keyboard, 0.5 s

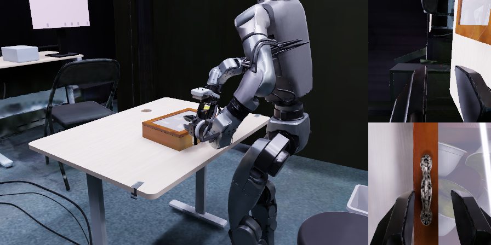R 66 398 1159, -34 88 -34, -72 0 69, 30. L 5 348 1004, -53 3 84, 4 100 -1, 22. Camera 470, 0 33 94, 100 0 0

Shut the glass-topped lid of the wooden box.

R> d16 r47 w17 L> x1
